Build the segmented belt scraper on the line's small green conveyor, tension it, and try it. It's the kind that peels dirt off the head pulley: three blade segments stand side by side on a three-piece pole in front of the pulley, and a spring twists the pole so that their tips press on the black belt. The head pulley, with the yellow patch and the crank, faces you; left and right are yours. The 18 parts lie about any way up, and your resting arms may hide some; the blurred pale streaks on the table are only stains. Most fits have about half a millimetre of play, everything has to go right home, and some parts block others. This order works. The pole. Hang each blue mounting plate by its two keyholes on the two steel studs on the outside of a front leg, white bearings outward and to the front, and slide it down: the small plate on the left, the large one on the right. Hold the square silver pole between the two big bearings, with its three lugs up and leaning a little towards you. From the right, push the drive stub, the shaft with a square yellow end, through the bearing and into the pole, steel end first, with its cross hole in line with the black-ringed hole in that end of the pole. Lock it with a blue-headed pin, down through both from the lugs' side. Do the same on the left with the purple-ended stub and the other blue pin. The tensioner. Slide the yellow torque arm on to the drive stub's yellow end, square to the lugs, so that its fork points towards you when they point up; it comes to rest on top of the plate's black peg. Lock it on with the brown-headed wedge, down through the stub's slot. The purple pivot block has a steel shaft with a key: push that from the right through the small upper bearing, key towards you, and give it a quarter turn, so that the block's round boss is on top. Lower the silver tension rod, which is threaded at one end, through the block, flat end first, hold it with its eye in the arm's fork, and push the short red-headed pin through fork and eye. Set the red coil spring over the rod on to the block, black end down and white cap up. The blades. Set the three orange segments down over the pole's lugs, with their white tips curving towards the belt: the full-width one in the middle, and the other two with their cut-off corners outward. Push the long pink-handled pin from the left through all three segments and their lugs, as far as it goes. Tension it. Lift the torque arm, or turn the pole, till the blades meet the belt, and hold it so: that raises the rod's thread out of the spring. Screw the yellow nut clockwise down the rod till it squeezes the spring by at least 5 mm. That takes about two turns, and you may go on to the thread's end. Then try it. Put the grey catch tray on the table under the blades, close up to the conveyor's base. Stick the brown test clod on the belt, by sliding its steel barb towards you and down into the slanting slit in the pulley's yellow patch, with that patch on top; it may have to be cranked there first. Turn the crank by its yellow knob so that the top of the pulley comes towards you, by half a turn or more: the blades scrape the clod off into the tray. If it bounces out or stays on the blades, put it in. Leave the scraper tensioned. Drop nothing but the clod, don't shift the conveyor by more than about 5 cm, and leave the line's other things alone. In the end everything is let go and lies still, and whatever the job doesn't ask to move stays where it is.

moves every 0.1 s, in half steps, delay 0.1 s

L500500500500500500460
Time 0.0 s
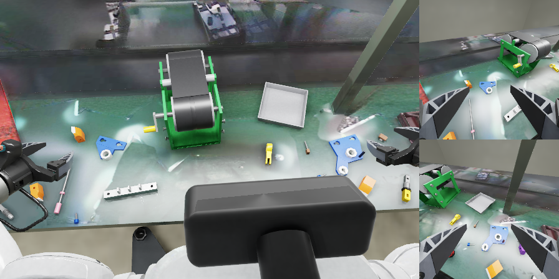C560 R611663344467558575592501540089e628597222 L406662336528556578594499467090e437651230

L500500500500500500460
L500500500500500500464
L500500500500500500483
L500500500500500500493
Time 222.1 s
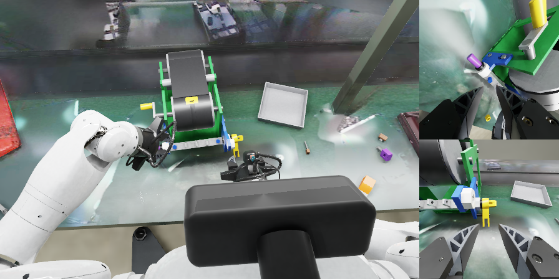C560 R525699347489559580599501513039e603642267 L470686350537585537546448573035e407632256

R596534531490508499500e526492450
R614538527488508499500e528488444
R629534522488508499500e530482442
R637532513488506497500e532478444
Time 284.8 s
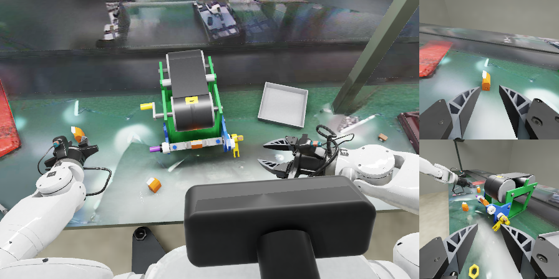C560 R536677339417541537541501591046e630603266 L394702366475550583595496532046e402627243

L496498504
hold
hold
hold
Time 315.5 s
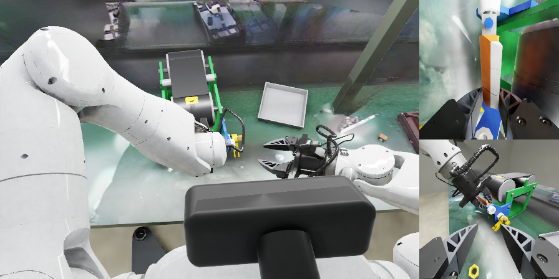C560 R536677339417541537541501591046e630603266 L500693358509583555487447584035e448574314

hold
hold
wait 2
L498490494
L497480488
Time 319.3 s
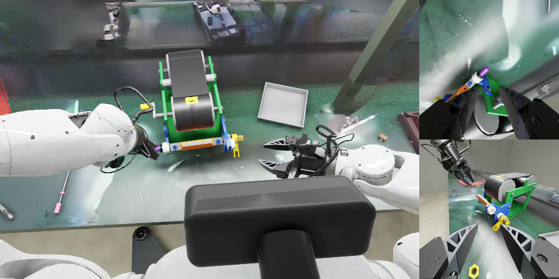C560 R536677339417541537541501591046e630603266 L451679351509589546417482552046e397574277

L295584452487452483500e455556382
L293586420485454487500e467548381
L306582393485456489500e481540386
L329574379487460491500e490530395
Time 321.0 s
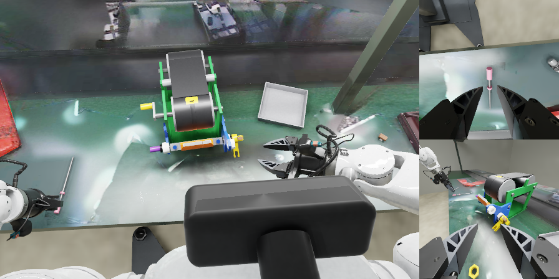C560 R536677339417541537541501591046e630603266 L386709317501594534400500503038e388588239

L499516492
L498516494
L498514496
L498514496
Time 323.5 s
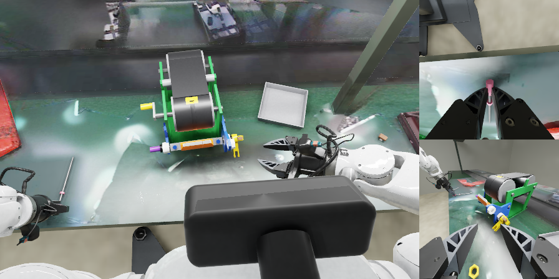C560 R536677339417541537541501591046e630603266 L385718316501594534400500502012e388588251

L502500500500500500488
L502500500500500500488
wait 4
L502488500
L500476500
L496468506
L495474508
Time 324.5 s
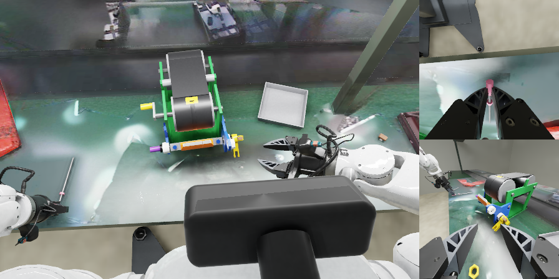C560 R536677339417541537541501591046e630603266 L386716315501595533400500503012e388588248

L496474506
L496470504
L498466506
L499474508
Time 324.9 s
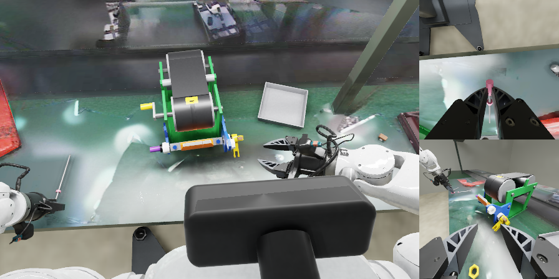C560 R536677339417541537541501591046e630603266 L385711315501595533400500503012e388588241

L498486506
L498496504
hold
hold
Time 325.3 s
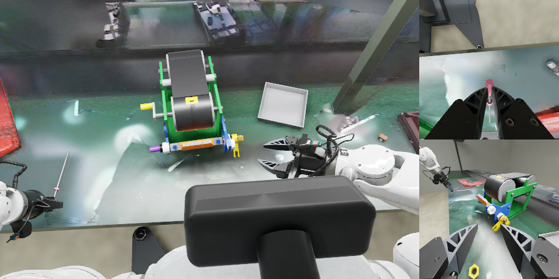C560 R536677339417541537541501591046e630603266 L385708316501594533400500502012e388588239

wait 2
L501496508502504500490e500500502
L512486531508514499490e499498510
L525472560514528499490e498496520
L540464575516542499490e498494532
L558458581516554497490e499494540
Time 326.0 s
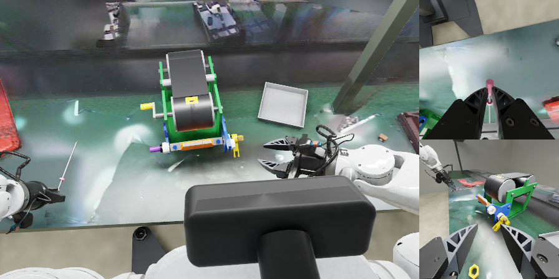C560 R536677339417541537541501591046e630603266 L390704325508592540402501517012e388588241

L572454578514562499490e500494546
L581452566512570501490e502492552
L584452551508576501490e504492554
L574460526502578504490e506492555
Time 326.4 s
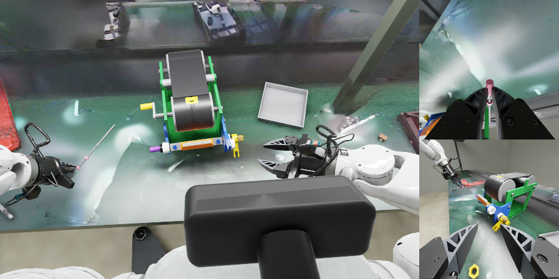C560 R536677339417541537541501591046e630603266 L406695338529588539421499561012e388587251

L562472507495576508490e508494553
L545480491491570511490e510496549
L527486484489560513490e511496543
L511490481489550513490e509496535
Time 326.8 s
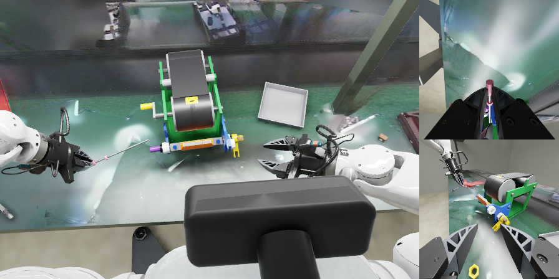C560 R536677339417541537541501591046e630603266 L417690338539591516463499593012e390585260

L503492486491538511490e508498527
L499496492495520508490e505498516
L500498498498508502490e502500506
hold
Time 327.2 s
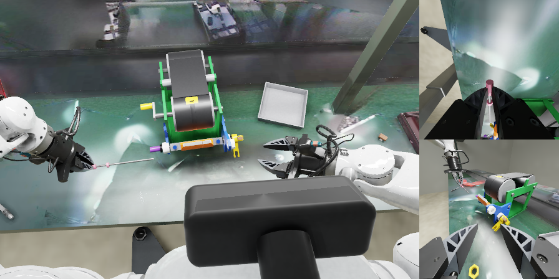C560 R536677339417541537541501591046e630603266 L418689335535594503485503599012e391585265

hold
hold
hold
L517506515e507500519
L560518551e523498564
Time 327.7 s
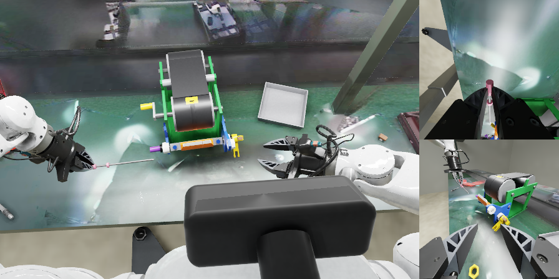C560 R536677339417541537541501591046e630603266 L418689336535594502485503599012e392585267

L599528574e543498598
L588526559e542498583
L542514523e521500540
L506506504
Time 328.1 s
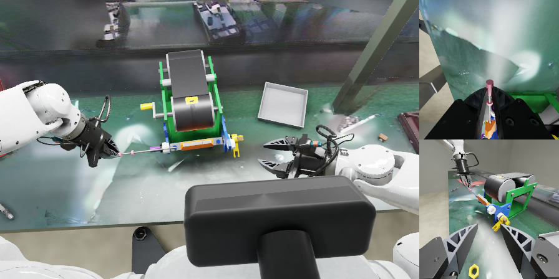C560 R536677339417541537541501591046e630603266 L433692347536593502486503599012e398585280

hold
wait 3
L502504500
L506506502502498500490
L508506505
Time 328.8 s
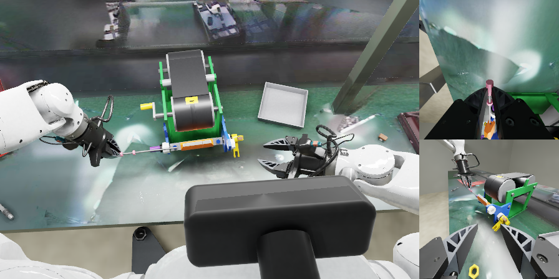C560 R536677339417541537541501591046e630603266 L434693347535594503486503599012e399585282

L508504501
L508502503
L508500503
L510500503
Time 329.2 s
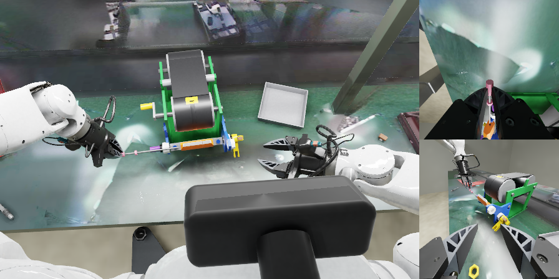C560 R536677339417541537541501591046e630603266 L435694347535594503485502599012e399585282

L508498503
L510498503
L512498503
L512498505
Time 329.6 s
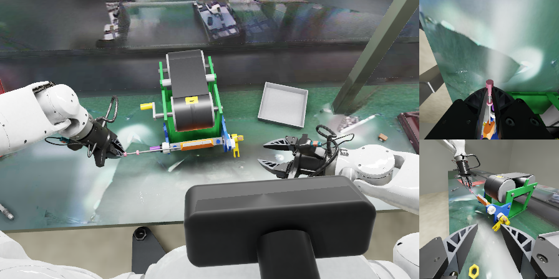C560 R536677339417541537541501591046e630603266 L437694348535594503485502599012e399585282

L510500503
L506500502
hold
hold
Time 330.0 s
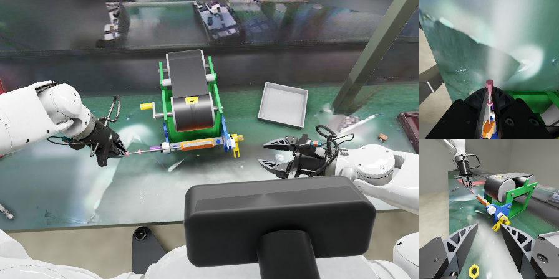C560 R536677339417541537541501591046e630603266 L438694348535594503485502599012e399585283

hold
L506498502
L510498503
L512500503
L508500503
L506500500
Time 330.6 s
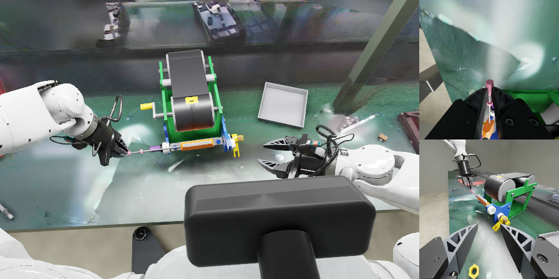C560 R536677339417541537541501591046e630603266 L439694348535594503485502599012e400585283

L508498501
L510498501
L508498503
L508500503
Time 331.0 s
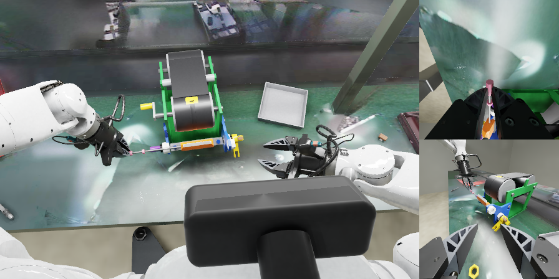C560 R536677339417541537541501591046e630603266 L441694348535594503485502599012e400585284

L508500503
L510500503
L506498500
hold
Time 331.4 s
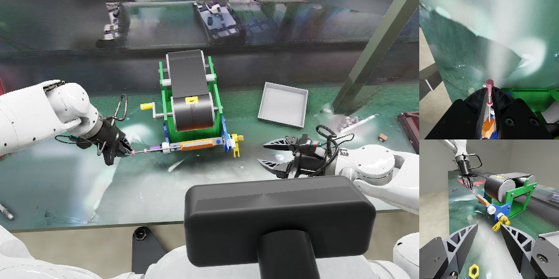C560 R536677339417541537541501591046e630603266 L442694349535594503485502599012e400586284

hold
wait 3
L508500503
L516500503
L522500504
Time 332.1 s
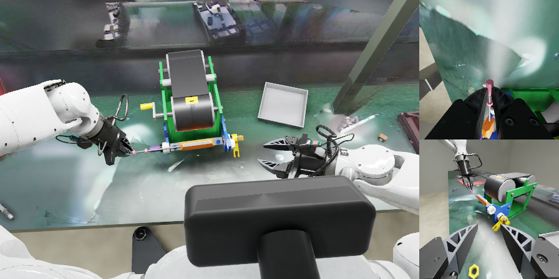C560 R536677339417541537541501591046e630603266 L443694349535594503485502599012e401585285

L522500504
L522500504
L522502504
L522502504
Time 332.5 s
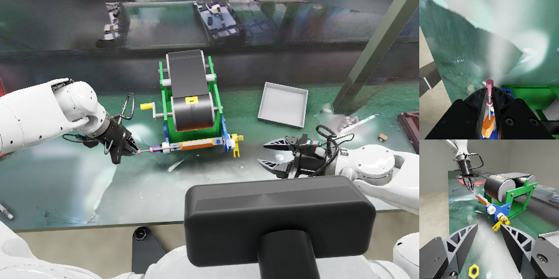C560 R536677339417541537541501591046e630603266 L447694350535594503485502599012e402586286

L522500502
L522500502
L522500504
L522502504
